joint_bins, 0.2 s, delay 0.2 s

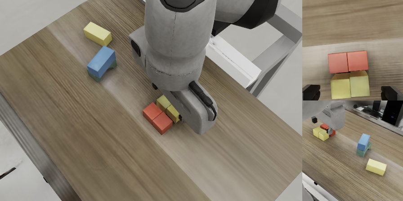R joints 24 11 2 -168 -8 180 86, 277 156 53, 1 1 -100, -11 -99 -1, 76. Camera 470 323 558, -29 -34 -90, -75 66 -1

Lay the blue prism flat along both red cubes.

123 120 121 127 133 120 139 254
